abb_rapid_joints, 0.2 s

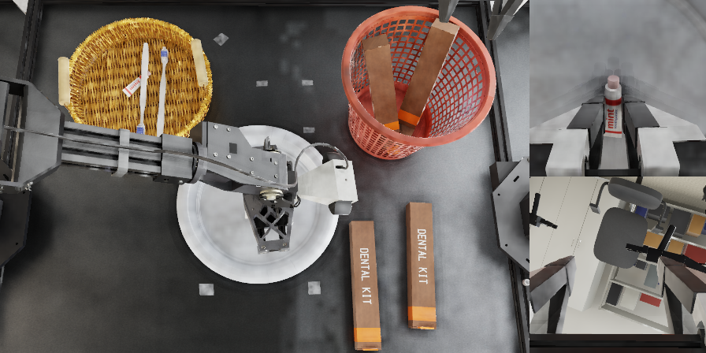R joints -64 3 3 48 122 36, 167 -230 318, -81 30 -51, -14 -94 -32, 57. L joints 2 34 -2 1 60 -5, 17 -9 15, 1 1 -100, -99 -11 -1, 10. Camera -155 2 803, 28 -1 -96, 0 -100 1
T_ROB_R: MoveAbsJ [-64.3,2.9,2.7,47.6,122.0,36.4], vmax, fine, tool0;
T_ROB_R: g_MoveTo 57.1;
T_ROB_L: MoveAbsJ [1.7,34.4,-2.2,1.1,59.5,-5.3], vmax, fine, tool0;
T_ROB_L: g_MoveTo 10.3;

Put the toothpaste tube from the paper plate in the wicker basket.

T_ROB_R: MoveAbsJ [-57.2,-4.1,9.2,44.8,115.1,20.2], vmax, fine, tool0;
T_ROB_R: g_MoveTo 57.7;
T_ROB_L: MoveAbsJ [0.9,34.3,-2.6,0.5,59.4,-4.9], vmax, fine, tool0;
T_ROB_L: g_MoveTo 8.0;
